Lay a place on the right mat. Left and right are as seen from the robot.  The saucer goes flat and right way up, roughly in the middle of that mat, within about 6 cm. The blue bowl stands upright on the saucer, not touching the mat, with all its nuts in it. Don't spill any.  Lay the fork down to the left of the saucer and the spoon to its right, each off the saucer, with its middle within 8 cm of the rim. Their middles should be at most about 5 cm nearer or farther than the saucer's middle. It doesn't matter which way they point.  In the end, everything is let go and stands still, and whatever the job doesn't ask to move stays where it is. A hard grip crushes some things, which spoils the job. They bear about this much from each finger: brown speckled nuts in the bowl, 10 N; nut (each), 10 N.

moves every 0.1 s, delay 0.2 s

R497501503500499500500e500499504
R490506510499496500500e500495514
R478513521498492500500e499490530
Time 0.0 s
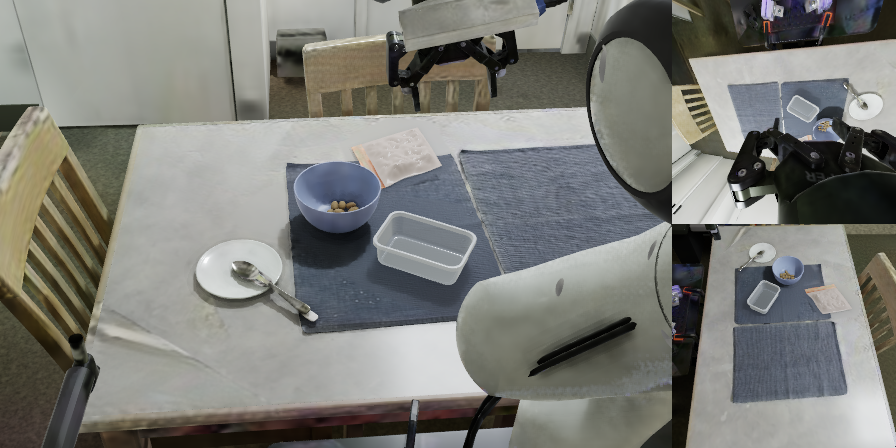C539 R534616448518598512402519495088e554537325

R462522534497486500500e497485551
R446533546496481500500e493483572
R432545554495477500500e488484591
R420558557493474500500e481490605
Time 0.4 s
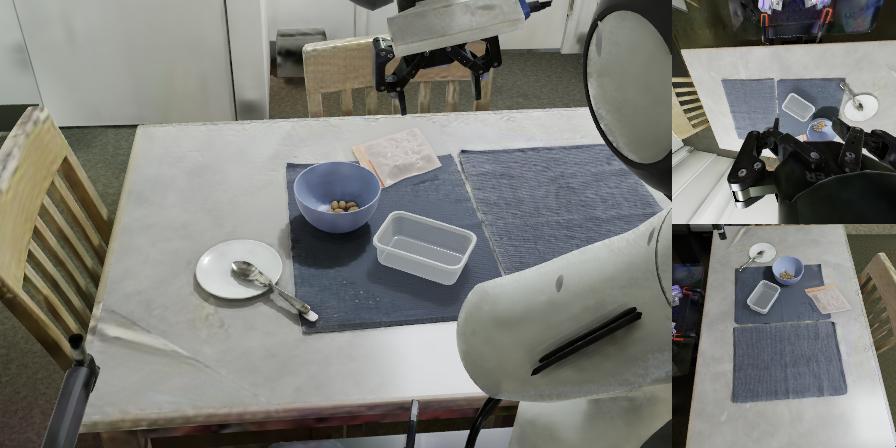C539 R528620452517598512402518488088e554535332

R410572555492472501500e474499615
R403583550491471503500e468510619
R429563537493479502500e474512589
R429567530494480502500e470521585
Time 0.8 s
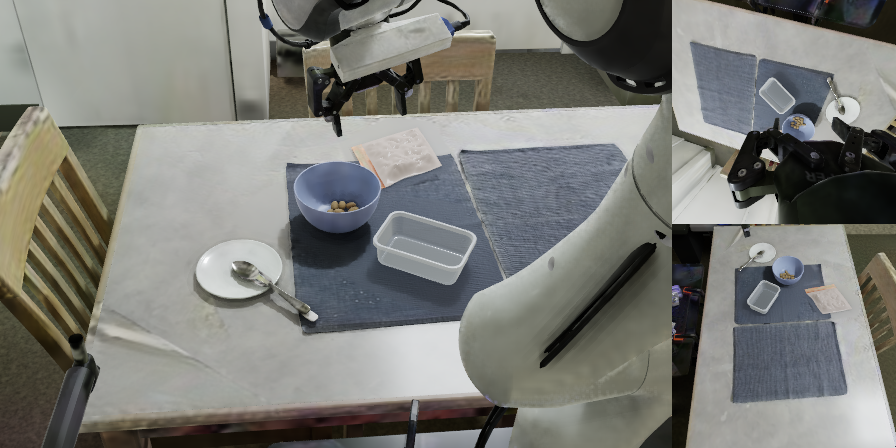C539 R505636464512599511408515463088e549532355

R428571524495480503500e468529580
R420578516495478505500e464537578
R418583507494478505500e462543575
R425580501494481505500e464545566
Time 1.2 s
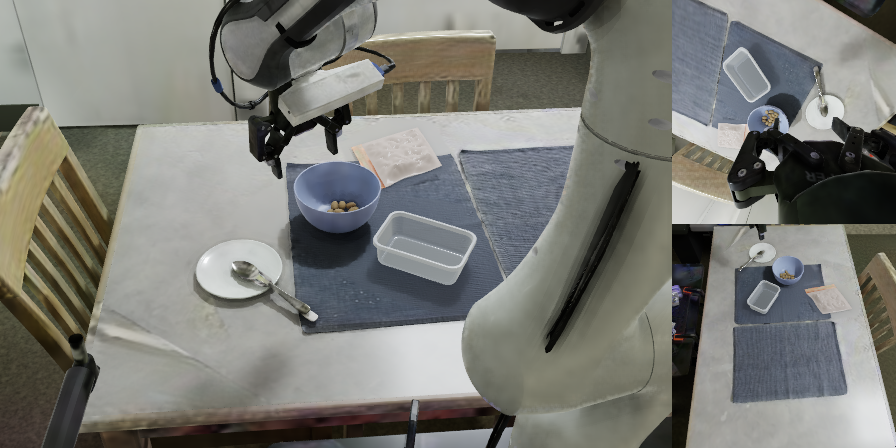C539 R483658470507600506417509445088e541537380

R440567501495485504500e469541553
R459545504497489503500e478531536
R476523508499493502500e488519521
R488506510501495501500
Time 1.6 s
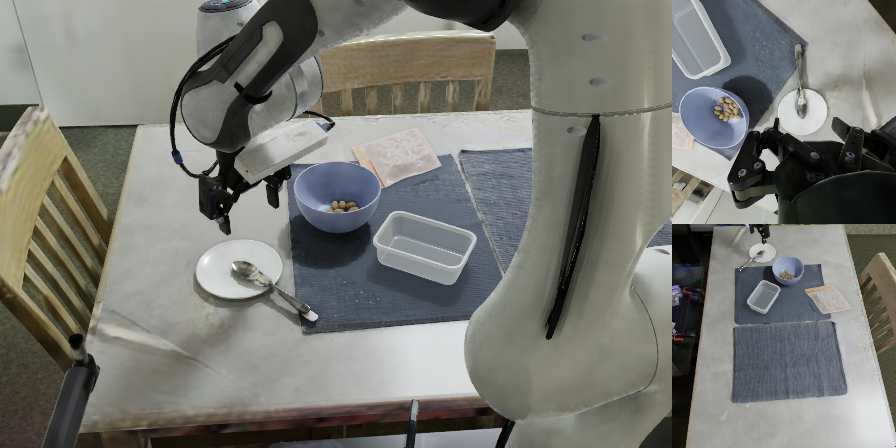C539 R463681467501600500428501431088e531548397

R495497509502497500500
R497494507502498500500
R498495505
R499496504
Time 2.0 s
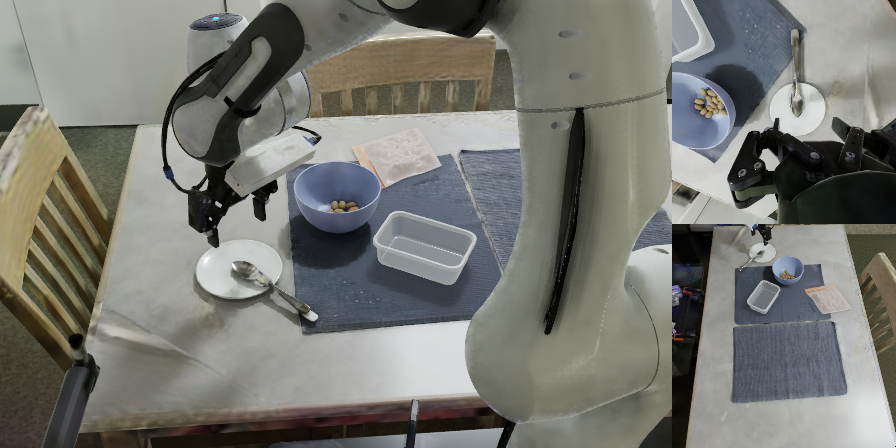C539 R459686468500600499430499429088e528552401

R499497503
R500498501
hold
hold
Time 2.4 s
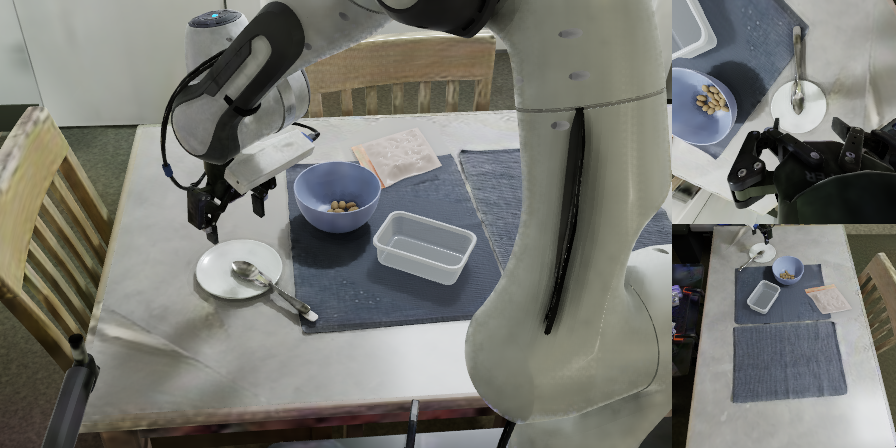C539 R458685469500600500431500428088e528552401

hold
R502514499500499500480
R503529498500498500480
R504541498500497500484
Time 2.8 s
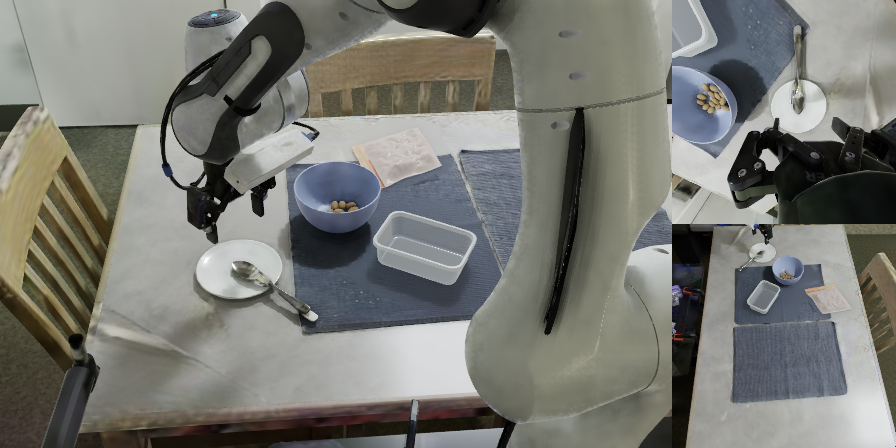C539 R458685469500600500431500428086e528552401

R504550498500497500481
R504552499500498500488
R503544500500499501491
R501536501
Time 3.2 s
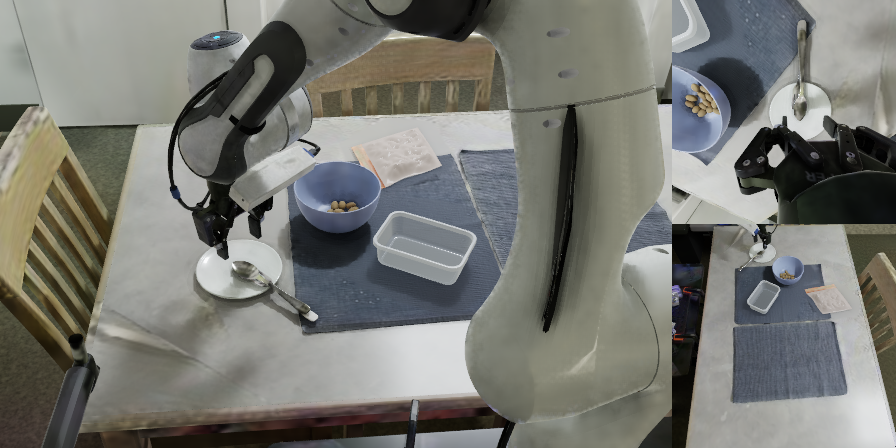C539 R459694468501600500433500425060e527555405

R500522503
R499512504
R499505505
R499503505
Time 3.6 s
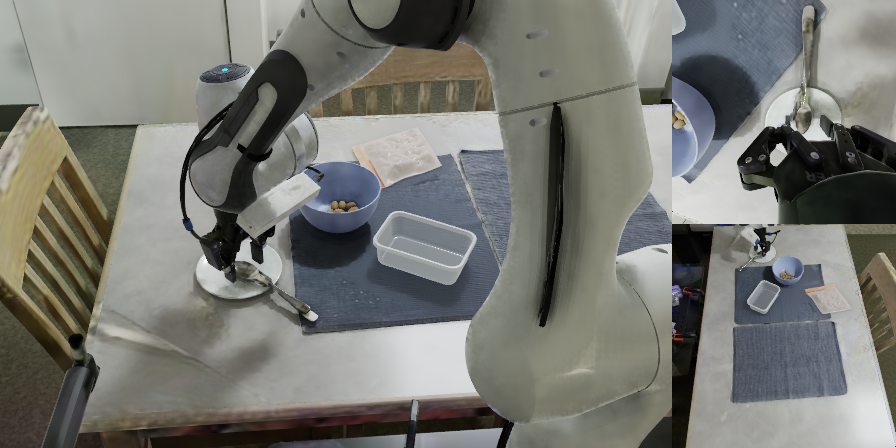C539 R460703467500600499434499425056e525560409

R499503504
R500503502
R500503501
R500502500
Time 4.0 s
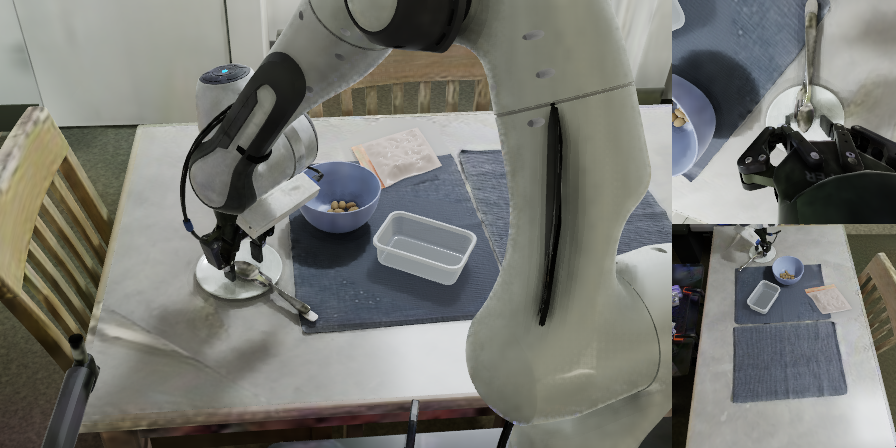C539 R460704468500600500434500425056e524561409

R500501500500500500460
R500500500500500500460
R500500499500500500460
R500499499500500500460
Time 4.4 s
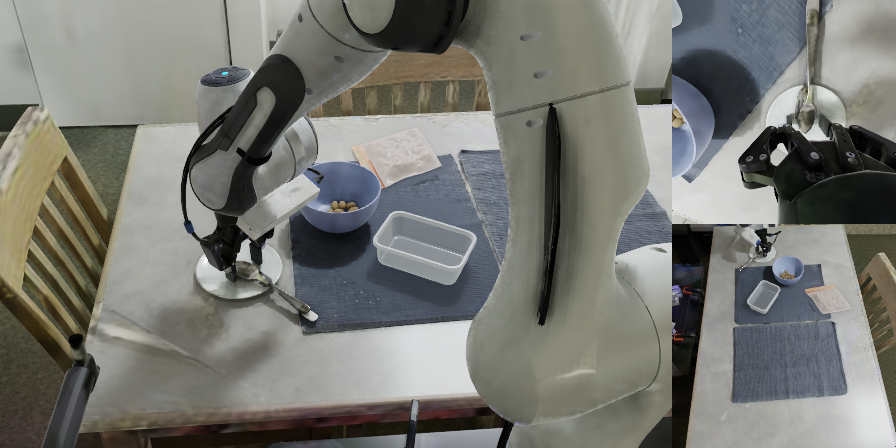C539 R460705468500600500434500425047e524561409

R500499499500500500468
R500500499500500500471
R500491499500500500471
R500483499500500500471
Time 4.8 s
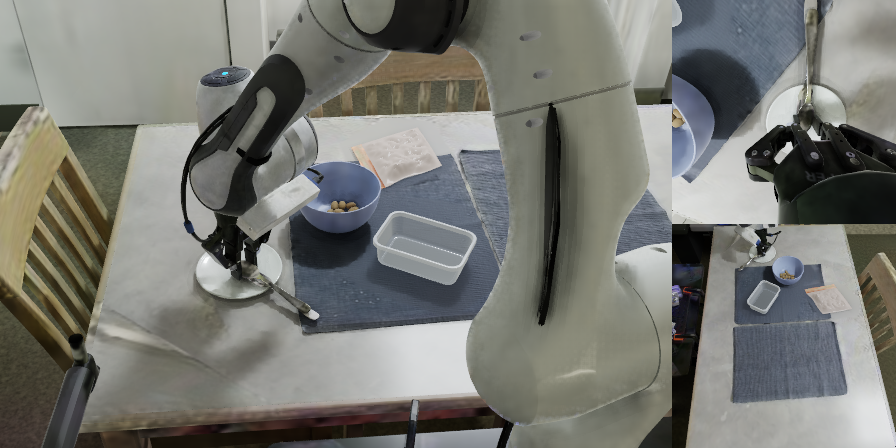C539 R460705468500600500434500425030e524561409

R500471499
R501460498
R503444495
R506432493
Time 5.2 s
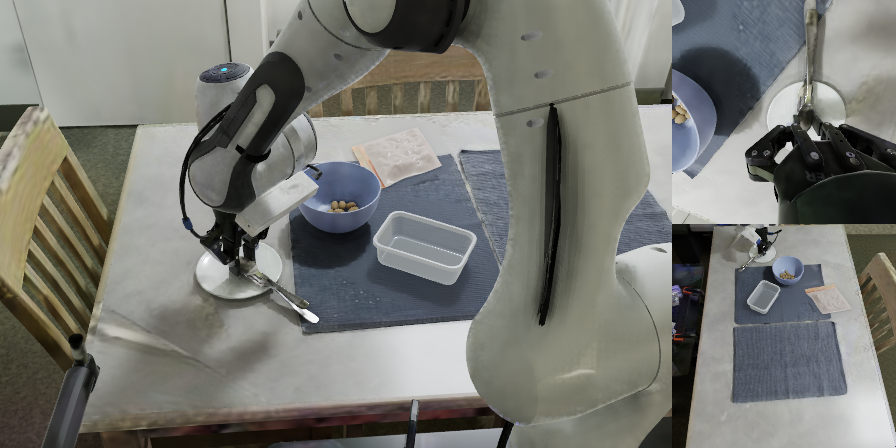C539 R459703469499600501434500425030e524560408

R507424491497501499490
R509421489497500499490
R509442487496500499490
R509464486496499499490
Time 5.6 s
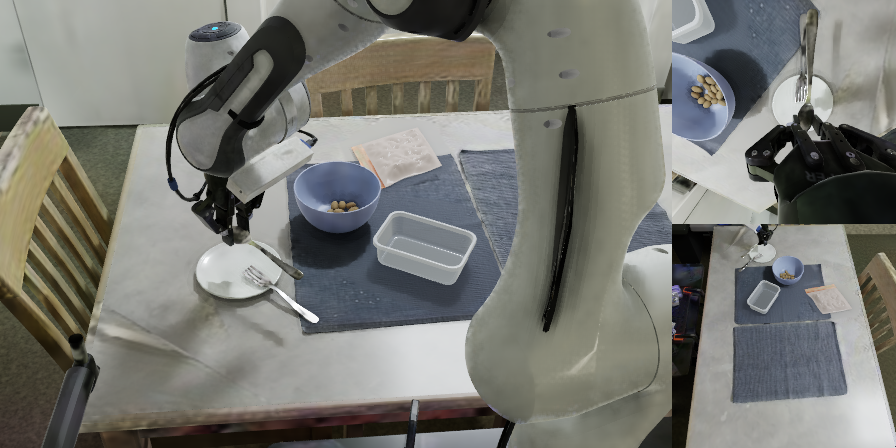C539 R457687471499600503434502425030e527554403

R509484485496499500490
R508496486495499500490
R508499486495499500490
R507498488496499500490
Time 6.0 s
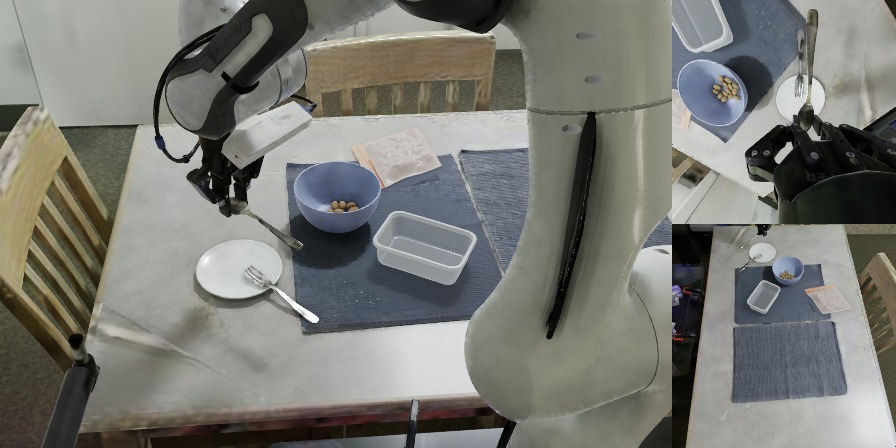C539 R458675471500600504433503426030e530548397

R505496490497499500490
R504495493
R503494495
R502495498
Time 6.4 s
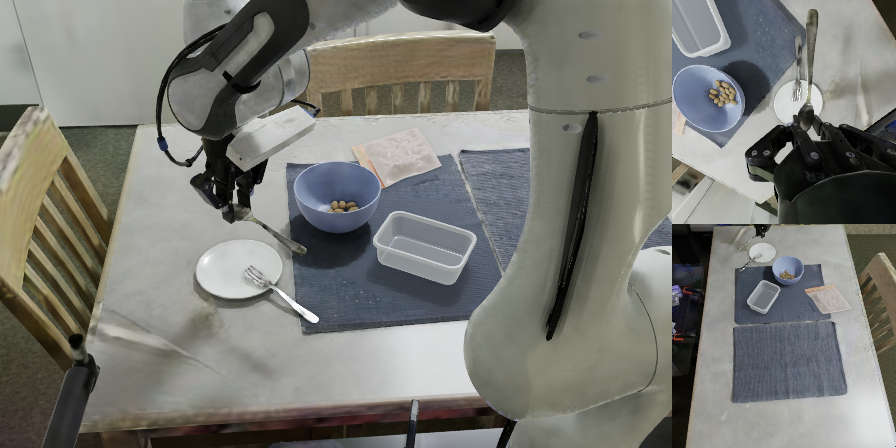C539 R459676469500600501434501425030e531548397

R501497499
hold
hold
R499502501
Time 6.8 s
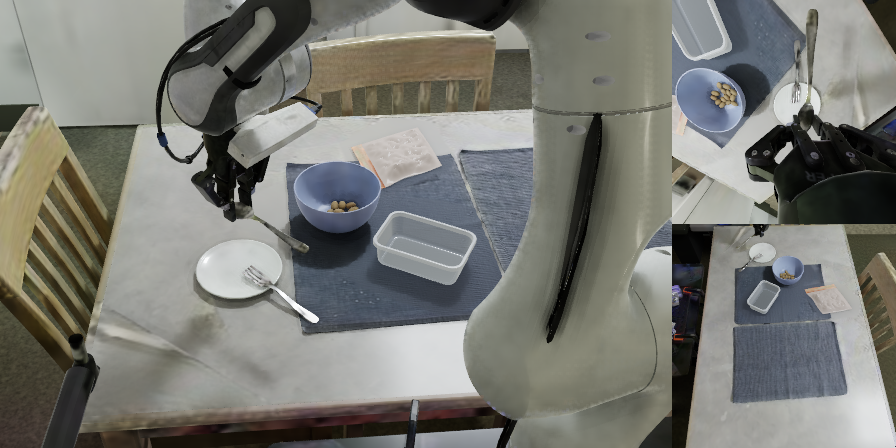C539 R460674468500600500434500425030e532547396

R499502502
R499501502
R499501502
R499501502
R499501502
R499501502
R507502513500502501490e502503506
R531505541499507501490e508509517
R570510581499515502490e519517532
R621517621498523503490e533528549
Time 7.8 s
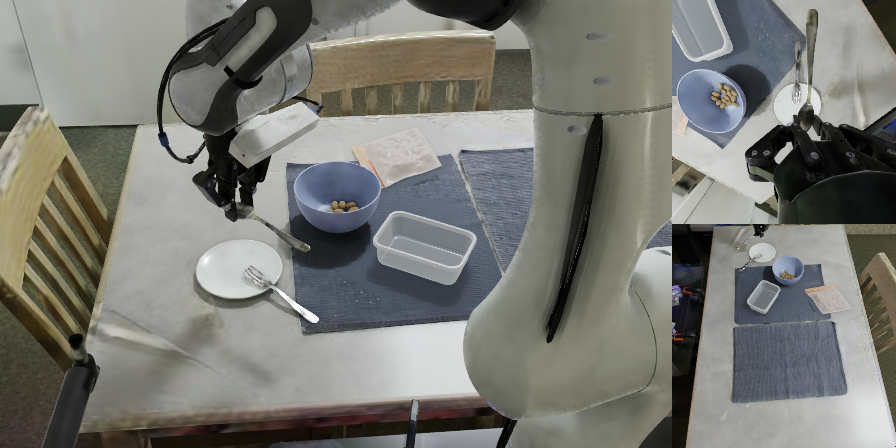C539 R461674469500600500433500426030e533547397

R602518600498518502490e527527544
R639525609498522503490e539536552
R590522569498514502490e525529538
R635525577498520502490e539537542
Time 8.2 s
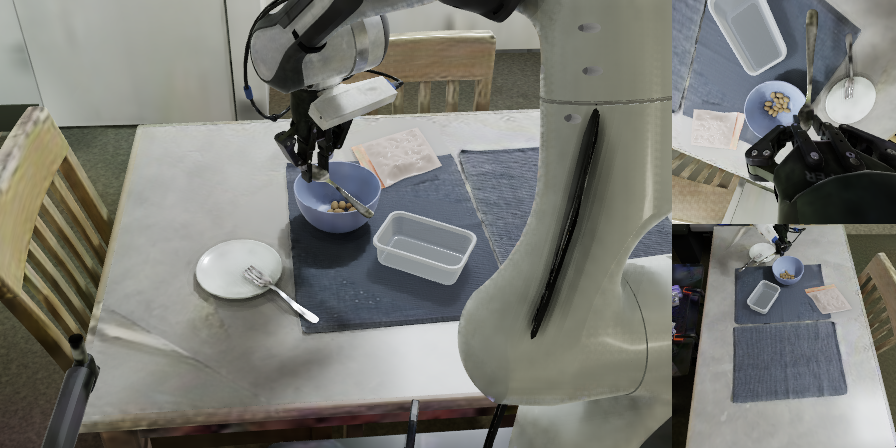C539 R493676497499600500420499440029e541551405

R596519553498514501490e528530531
R655524559499520501490e547539534
R613520541499514500490e535532526
R664525536499518500490e551540527
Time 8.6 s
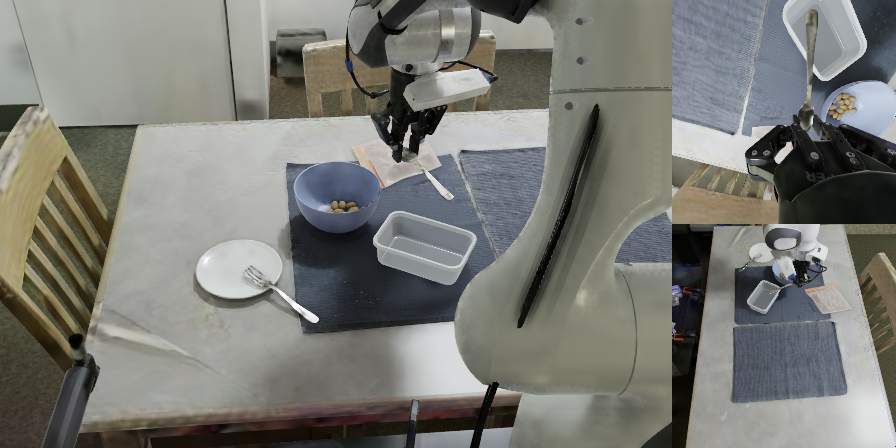C539 R526681515497600500411497455029e551557414

R615521524499512500490e537533520
R652525514500516499490e549540518
R604520509500511499490e534532514
R627522498499513499490e542536511
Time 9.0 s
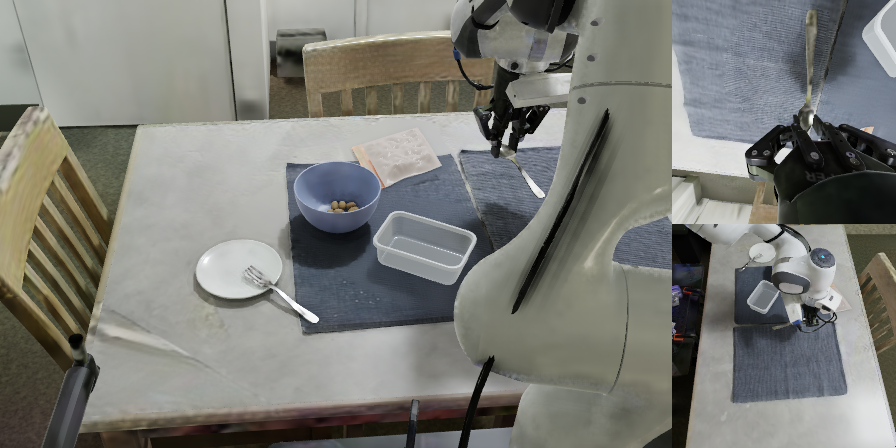C539 R576686526498600500404498474029e566565419

R626521489499512499490e542536508
R607518488499510498490e536533506
R568515494500506499490e524525505
R528511502
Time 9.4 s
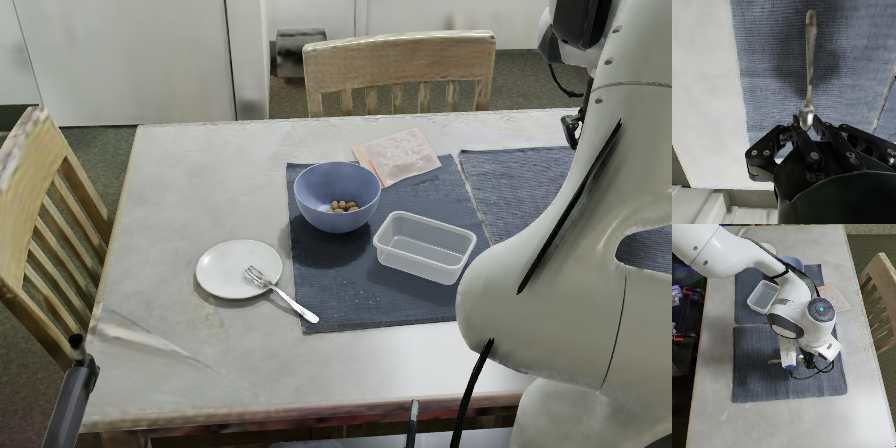C539 R615690523499600500401499488029e578572421

R500508509
R491505510
R492505508
R498505505
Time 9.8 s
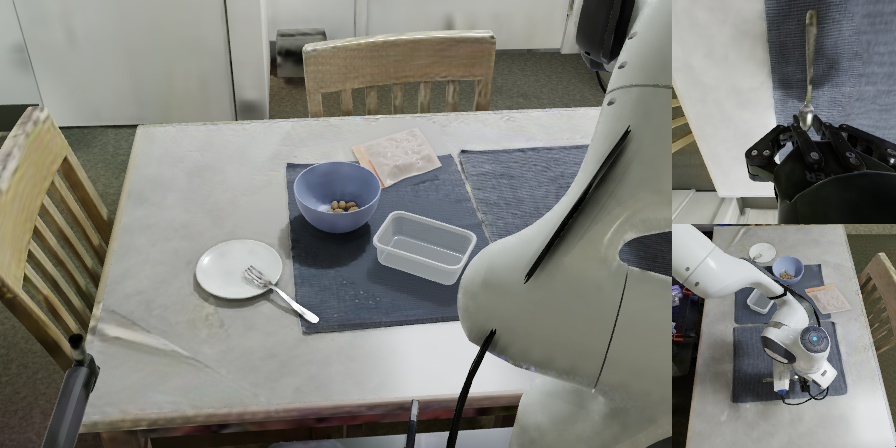C539 R628692521499600501400499492029e584576421

R504505501
R507503499
R506501498
R503499499
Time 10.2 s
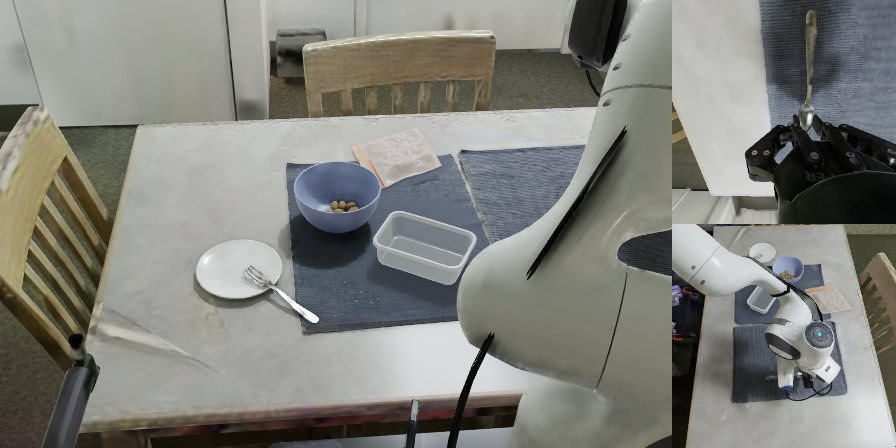C539 R626693523499600500400499490029e583578422

hold
R498498500
R498499499
R498499499
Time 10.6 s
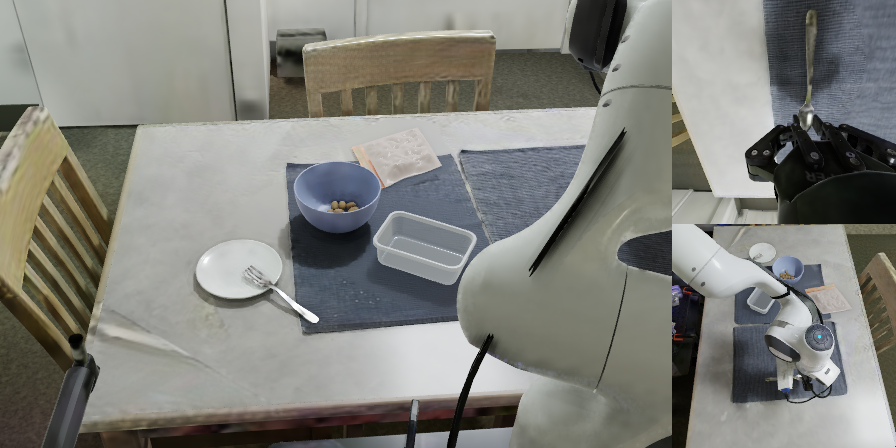C539 R627693523500600500400500491029e583578423

R498500499
R498500499
R498500499
R498500499
R498500499
R498500499
R499515498
R499530498
R500534499
R502535502
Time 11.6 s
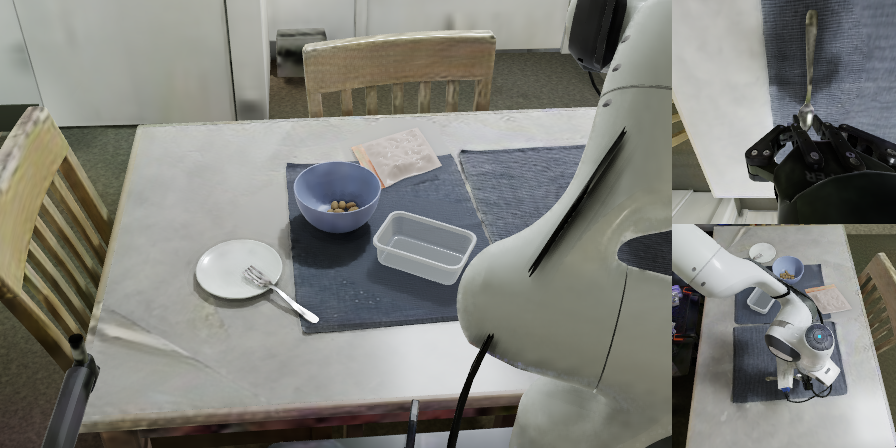C539 R627694522500600500400499491029e583579423

R503532505
R504521508
R505512509
R505505510503500499490
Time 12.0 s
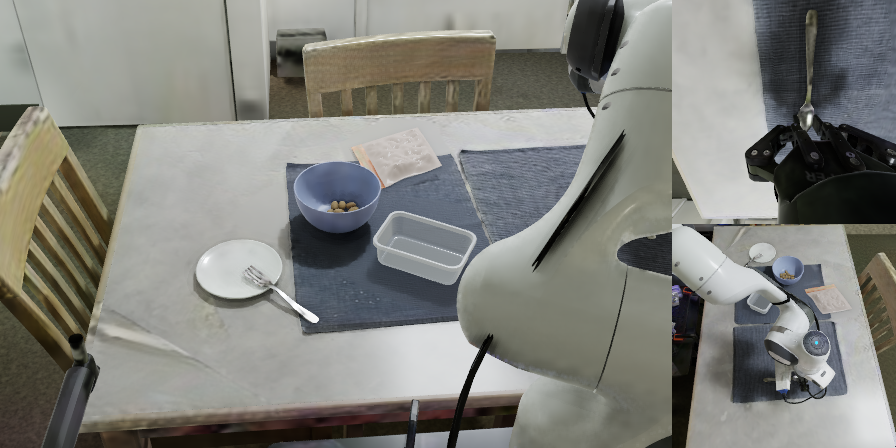C539 R626704520499600497400498491029e584582424

R505501510503500499490
R505501510503500499517
R505502509503500499517
R504503508502500499517
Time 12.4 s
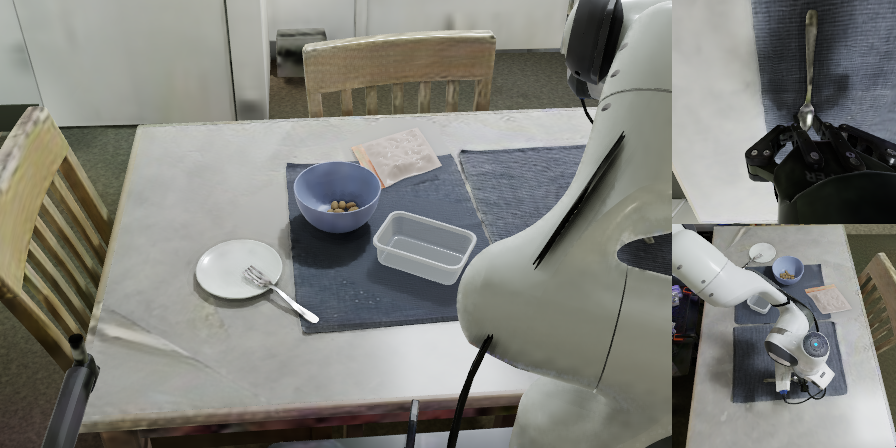C539 R626705520499600498400499491029e584584425

R503504505501500499509
R502491503
R501477502
R501464500
